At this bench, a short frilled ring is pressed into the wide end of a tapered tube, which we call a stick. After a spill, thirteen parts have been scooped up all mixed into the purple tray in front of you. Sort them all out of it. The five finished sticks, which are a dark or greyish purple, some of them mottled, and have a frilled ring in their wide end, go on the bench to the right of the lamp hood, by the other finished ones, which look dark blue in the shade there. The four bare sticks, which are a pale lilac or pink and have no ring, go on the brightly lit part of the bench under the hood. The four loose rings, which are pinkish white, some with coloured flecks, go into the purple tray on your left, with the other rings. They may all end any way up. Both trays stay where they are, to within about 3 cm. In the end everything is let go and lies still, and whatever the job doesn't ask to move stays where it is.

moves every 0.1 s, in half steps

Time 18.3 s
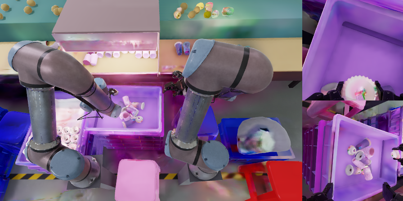C558 R520733407437578504422437496087 L418763394499600500468500595056

L478442496
L486468497
L492484497
L496492498
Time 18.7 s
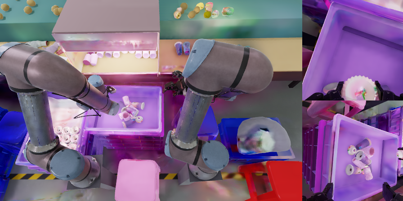C558 R520733407437578504422437495087 L417758394499600500468500595056

L496494498
L498496498
hold
hold
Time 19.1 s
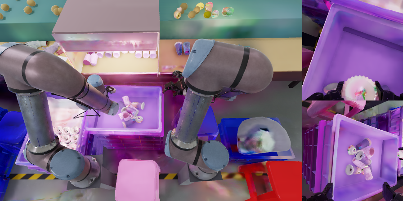C558 R520733407437578504422437496087 L416757394499600500469500595056

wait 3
L482502504500496500490
L461502506500492500490
L418502514502482498490
L382502519502476498490
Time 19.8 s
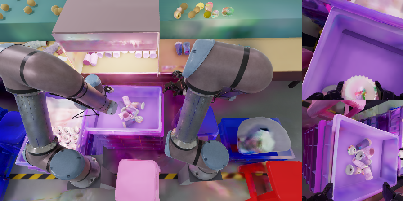C558 R520733407437578504422437496087 L413757394499600500467500594056

L343502525504466496490
L314502529504460496490
L294502533504456496490
L284504534504454496490
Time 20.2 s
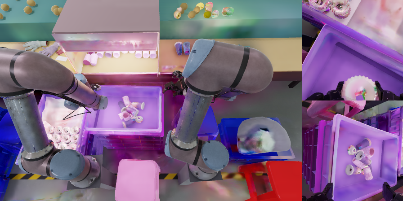C558 R520733407437578504422437496087 L391757397501600502451499587056

L278508533505454494490
L276510533505454494490
L274518531505454494490
L274524531505452494490
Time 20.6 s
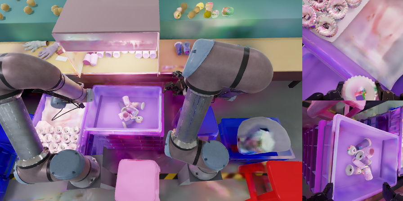C558 R520733407437578504422437496087 L368758401502600504437498578056

L276534531505452494490
L278544531505454494490
L288558530505456494490
L299572527505458494490
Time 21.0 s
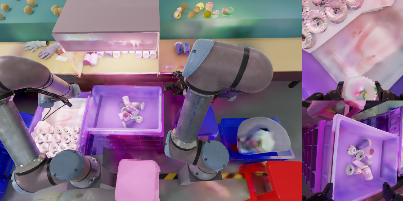C558 R520733407437578504422437496087 L341762405503600506423498564056

L323590523503464494490
L343604519503468494490
L382618515500474496490
L413626512500480496490
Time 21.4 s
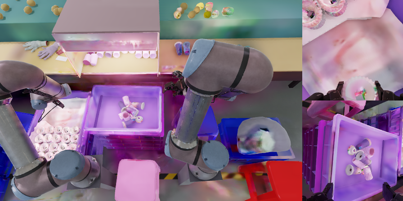C558 R520733407437578504422437496087 L319774408504600508414500551056

L443624509500488498490
L467620505500492498490
L482608502
L492598501
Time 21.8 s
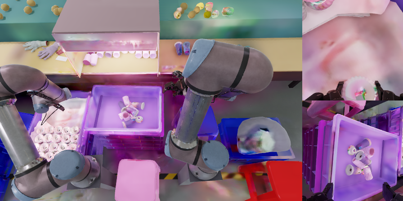C558 R520733407437578504422437496087 L314788409505600508412500548056

R484504495496502498484 L496580502
R469506487493504493484 L498566500
R433514470485508485484 L500546500
R400522454478512478490 L500530500
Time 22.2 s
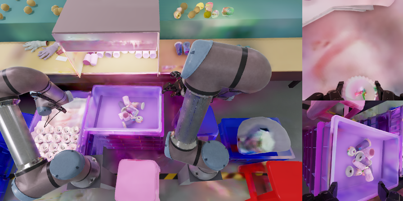C558 R516733405439579503420439499073 L314796409505600508412501547056

R365534443473516469500 L500518500502500500524
R339544437467520463500 L500510502502500500524
R321558441464524458500 L500492500500500500524
R310566448464526456500 L498474500500500500524
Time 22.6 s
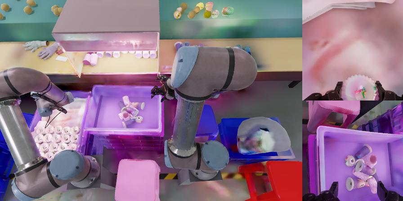C558 R498738398451587496413452512071 L314798409505599509412500547067

R305578463466528455500 L498442496500500500520
R303588475466528453500 L499412494500500500506
R306598492468528453500 L505376492
R309606504470528453500 L513348489
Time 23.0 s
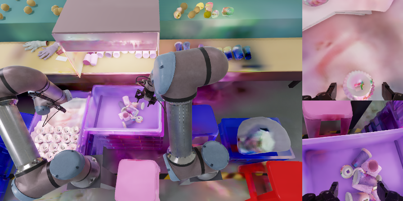C558 R478747396465593488409470527071 L313792408505599509412500547079

R322608513474526455500 L525330490
R333606520476524458500 L537320491
R364590519481518464500 L539342494
R390574518485514472500 L537366495
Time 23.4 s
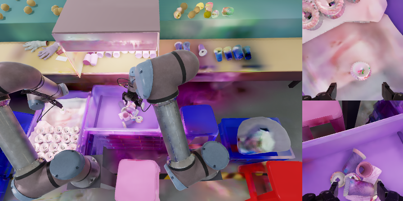C558 R456761398483596479408492539071 L317770408505599509412500547079

R427550511490510481500 L529408495
R455532506495506487500 L518440496
R476518504497504494500 L512466497
R488508501 L506480497
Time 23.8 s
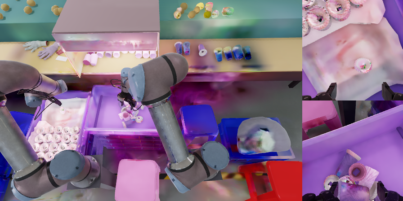C558 R449765399488597477410499543071 L319762407505599509412500547079

R494504501 L504488498
L502490498
L502492498
L502494498
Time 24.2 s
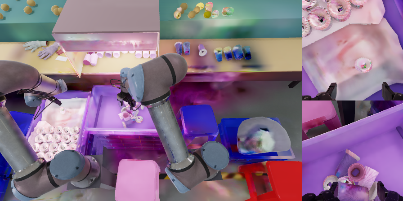C558 R448766399488596476410499543071 L319761407505599509412500547079

hold
hold
hold
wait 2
R496518496 L518492500501496494508
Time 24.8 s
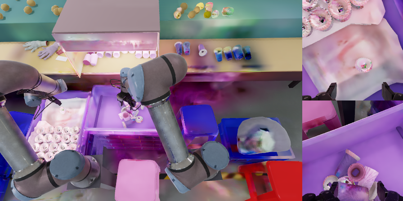C558 R448766399488596476410499543071 L320760407505599509412500547079

R493538491 L536484497499490486508
R487566485 L577462495497480472508
R484586478500500498500 L609444492496472459508
R486584481 L644426489493464447500
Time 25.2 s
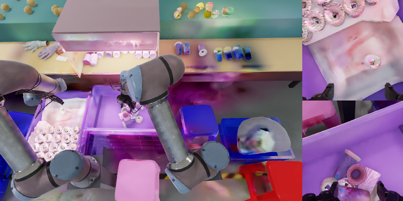C558 R447772397488596476410500543071 L327757407514599509409509541087

R488574483 L668412486490458439500
R490574483 L684404485484454434500
R490578481 L692398484480452432500
R490578481 L688400484478454434500
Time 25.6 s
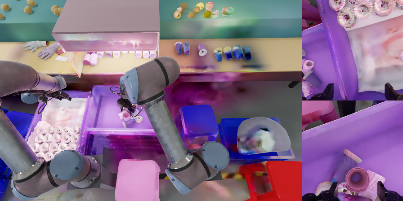C558 R446782395489597476410500543071 L348746405538592508409535523087

R490578483 L682402485476456435500
R491568485 L654416486479464444500
R491558487 L630430488480472452500
R493540491 L587452492487480469500
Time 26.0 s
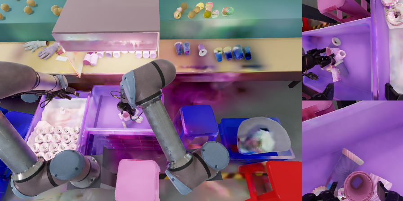C558 R445790393489597477410500543071 L368736403558581508418558505087

R495526493 L555470495492488479500
R496514498500500500460 L528484497495494489500
R498506500500500500460 L514492499497498494500
R498502500500500500460 L506496499
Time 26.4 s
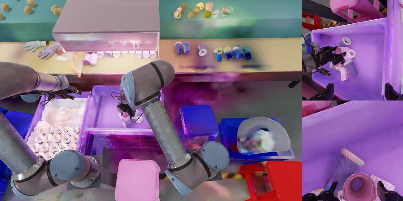C558 R445792393489597476410500543071 L373733403562578508422563500087

L504498500
R498490500500500500460
R498478500500500500460
R500456500500500500460
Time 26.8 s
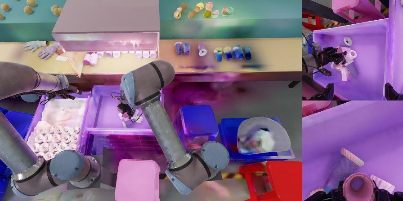C558 R445792393489597476410500543049 L373733403563577508423563500087

R500432500500500500460
R500406500502498500490
R500384500
R500358500508484501490
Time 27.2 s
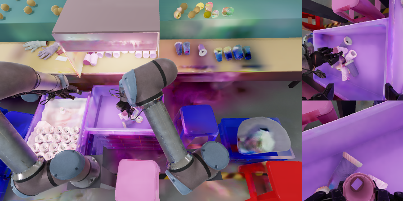C558 R444782393489597477409500542049 L373733403563577508423563500087

R500338500514470501490
R502348500524446502490
R502362502532426501490
R502398500532424499490
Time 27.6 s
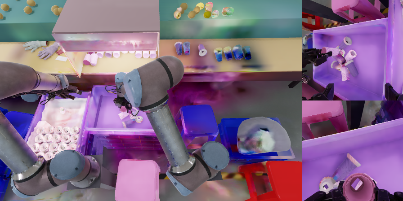C558 R444766393492598482404497529049 L373733403563577508423563500087

R502426500530428497490
R502454502520448498490
R502472502514466497490
R500484502508482499490
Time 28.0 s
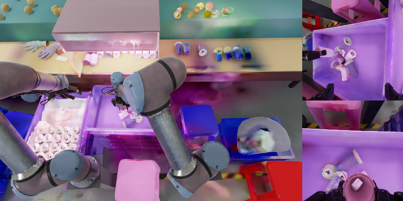C558 R445758393496600492400496500049 L373733403563577508423563500087

R500490500504492500490
R500494500
R500496500
hold
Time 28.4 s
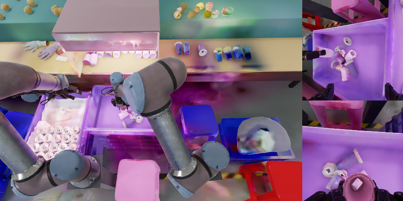C558 R445757393497600493400496497049 L373733403563577508423563500087

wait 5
R511486509510500499490
R520472518520500500490
R543440536544500498490
R561412552564500500490
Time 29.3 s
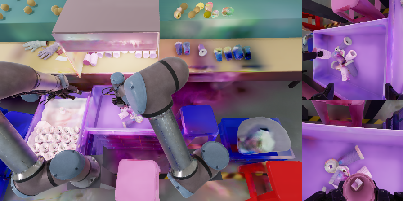C558 R447754395496600501400496497049 L373733403563577508423563500087

R580384570584502500490
R595364583599502499490
R601352596608502500490
R606346606612502501490
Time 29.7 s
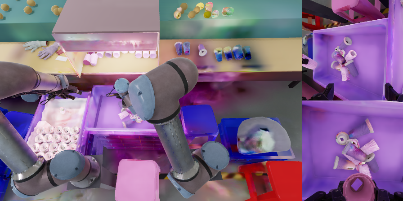C558 R457740405496592539400498496049 L373733403563577508423563500087

R605348622614502501490
R604350636612504501490
R592374653602504500490
R583394667595504499490
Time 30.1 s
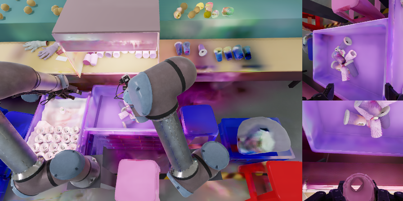C558 R468722422496565576400498496049 L373733403563577508423563500087

R562428656572504499490
R543454643554502499490
R527480623536502499490
R514496608524502498490
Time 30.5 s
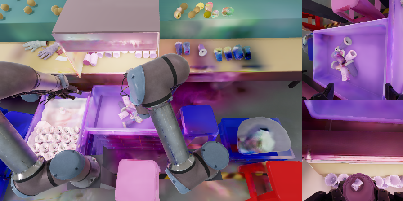C558 R474715440497543590400499497049 L373733403563577508423563500087

R505508613520500500490
R500516623518500500490
R498522626516500500490
R498526626514500499490
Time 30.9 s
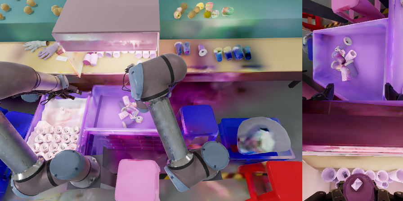C558 R474715452497537593400500497049 L373733403563577508423563500087

R499532612512500499490
R499536598510500499490
R499540574508500499490
R499542554
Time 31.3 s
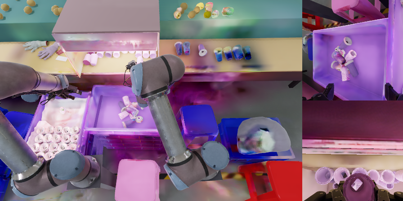C558 R474719466497532595400500497049 L373733403563577508423563500087

R501534534
R500524520
R501516510500500500524
R502510504500500500524
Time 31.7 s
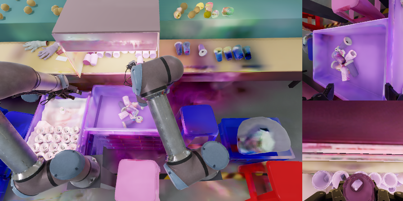C558 R474722469497531595400500497049 L373733403563577508423563500087

R501506488500500500524
R503502472500500500524
R502498440498500500519
R502494412
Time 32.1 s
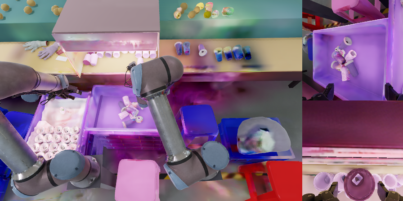C558 R474723466497531595400500497073 L373733403563577508423563500087

R496498375493498493500
R493506345485496487500
R483534324471488471500
R474560309458480458500
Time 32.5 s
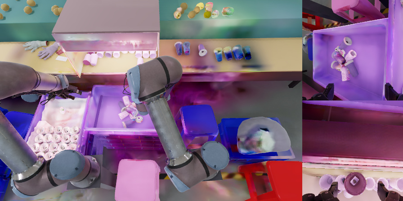C558 R473724449497537593400505495073 L373733403563577508423563500087

R466588312443468446500
R459608315431460439500
R454626327424450437500
R451636337420442436500
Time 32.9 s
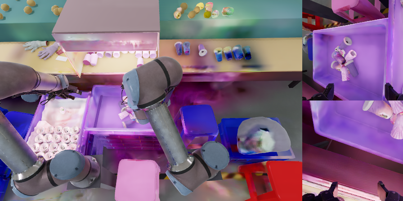C558 R468736428495561579406524476073 L373733403563577508423563500087

R448644346415432438500
R445648354415426442500
R447644364416422450500
R448638373420422458500
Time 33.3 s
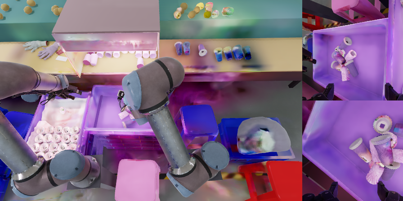C558 R462754411494586552426531441073 L373733403563577508423563500087

R456614395433432470500
R464592414444444479500
R475562441463462488500
R485540462476476494500
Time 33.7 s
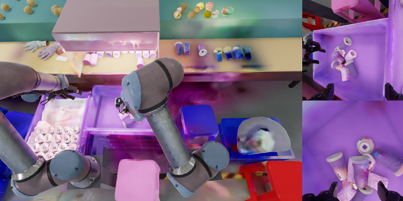C558 R457766400494596528446520419073 L373733403563577508423563500087

R492522479486486497500
R497512490494492497500
R501508494
R500504496
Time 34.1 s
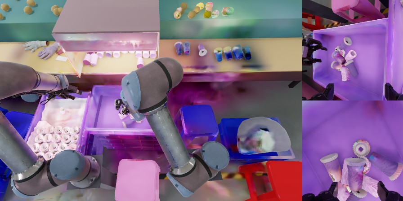C558 R457768399494597524450518415073 L373733403563577508423563500087

hold
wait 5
R487500511
R474502520
R469520527
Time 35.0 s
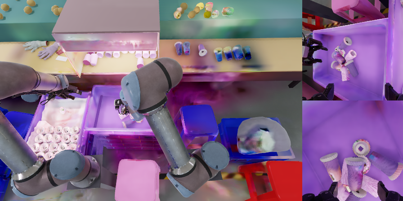C558 R456768399494597524450518415073 L373733403563577508423563500087

R467540531
R475550526
R482554522
R488568521
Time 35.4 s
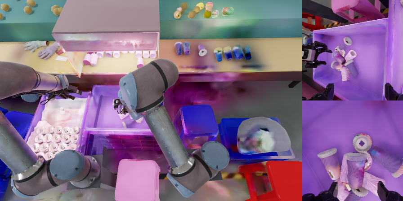C558 R452772402494597524450518415073 L373733403563577508423563500087

R490580523
R492588523
R494590524
R496584524
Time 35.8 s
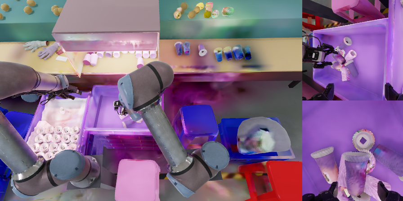C558 R451783405494597524450518415073 L373733403563577508423563500087

R496576520
R496564518
R498554516
R499536512
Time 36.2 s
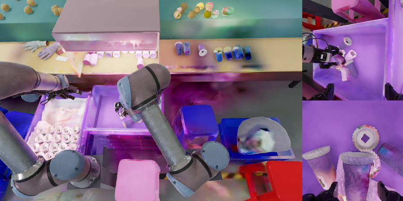C558 R450791407494597524450518415073 L373733403563577508423563500087

R499524508
R499512506500498502460
R502506504500498502460
R502502502500498502460
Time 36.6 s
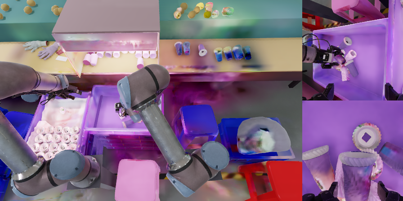C558 R450793407494597524450518415065 L373733403563577508423563500087

hold
R502490502500500500460
R502480500498500500460
R502458500498500500460
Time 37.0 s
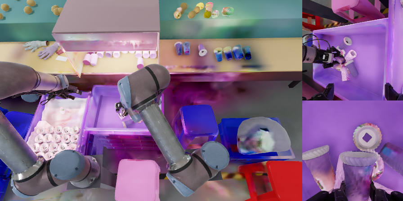C558 R450793407493597523451517415042 L373733403563577508423563500087

R500436502500502500460
R504410500498506500490
R508392501496512502490
R520370498490530503490
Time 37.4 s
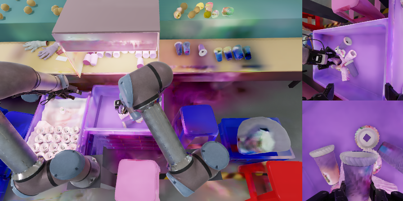C558 R451784408494597523449516416042 L373733403563577508423563500087

R532354497484544504490
R545354496475564506490
R555358495471576505490
R553380495474574504490
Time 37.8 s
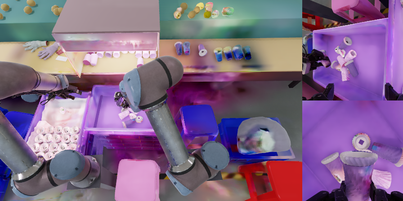C558 R456767407496599515431508428042 L373733403563577508423563500087

R547402494476566502490
R533434495484546500490
R520458496490530499490
R510476499494516499490
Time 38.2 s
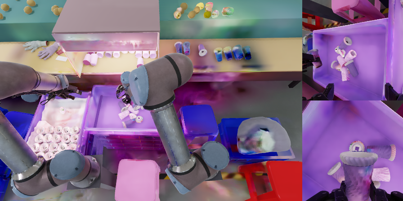C558 R460759407498600508417502445042 L373733403563577508423563500087

R504486500498508500490
R502490502
R500492502
R500494502
